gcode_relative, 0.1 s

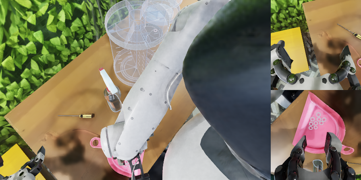R 212 119 61, -8 6 -100, 57 82 0, 45. L 456 352 143, 77 -21 -60, -25 -97 1, 121. Camera 163 141 719, 28 -33 -90, -76 -65 0

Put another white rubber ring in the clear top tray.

T1 G91 G1 X-0.3 Y0.1 Z-0.9 A0.0 B0.0 C0.0 S45.6
